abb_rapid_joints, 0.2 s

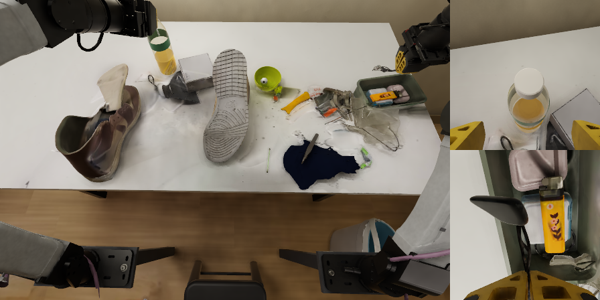R joints -15 142 146 -89 0 70, 471 -436 116, 7 -2 -100, -99 -8 -7, 1. L joints -11 102 85 -19 -1 -1, 509 209 221, 79 -15 -59, -18 -98 1, 58. Camera 57 2 542, 39 1 -92, 2 -100 -1
T_ROB_R: MoveAbsJ [-15.1,142.5,145.7,-89.1,0.4,70.3], vmax, fine, tool0;
T_ROB_R: g_MoveTo 1.1;
T_ROB_L: MoveAbsJ [-11.4,102.0,84.8,-19.1,-0.8,-1.0], vmax, fine, tool0;
T_ROB_L: g_MoveTo 57.8;

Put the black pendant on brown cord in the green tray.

T_ROB_R: MoveAbsJ [-16.3,146.2,148.0,-88.6,0.0,67.9], vmax, fine, tool0;
T_ROB_R: g_MoveTo 0.0;
T_ROB_L: g_MoveTo 58.1;
